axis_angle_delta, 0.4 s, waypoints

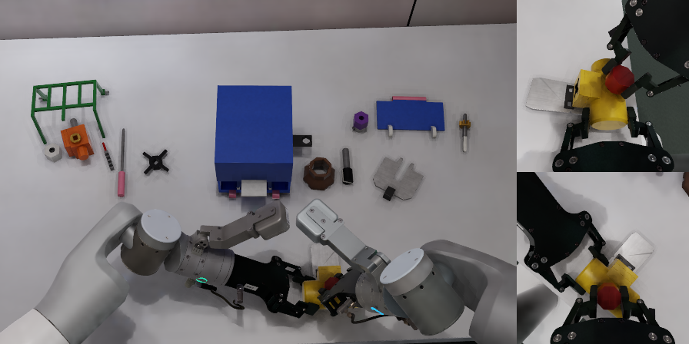R 400 -160 72, 34 26 -90, 62 -79 0, 26. L 403 -122 36, -22 -86 -46, -92 3 38, 44. Camera 114 -25 1039, 45 -4 -89, -9 -100 0

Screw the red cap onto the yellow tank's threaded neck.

right position: -0.1 0.0 -0.1; rotation: 0.89 -0.29 -0.36 0.1; gripper: 4.0
left position: 0.0 0.0 0.1; rotation: -0.35 0.16 -0.93 0.3; gripper: 5.6
